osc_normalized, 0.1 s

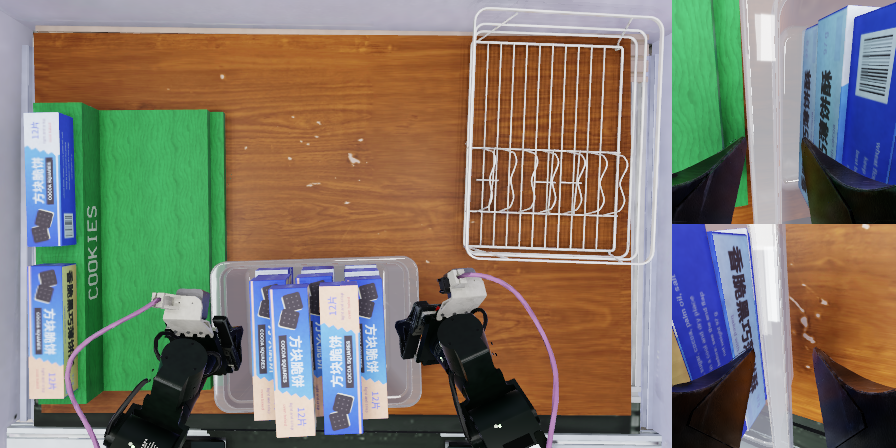R 278 -126 113, 43 33 -84, 3 -93 -36, 47. L 261 188 103, 55 -18 -82, 3 -97 23, 44. Camera 452 8 971, -2 0 -100, 2 -100 0

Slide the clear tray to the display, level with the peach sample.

[-0.006, -0.005, -0.009, -0.003, 0.007, 0.006, -0.12, 0.000, -0.003, 0.001, -0.003, 0.003, -0.002, -0.03]
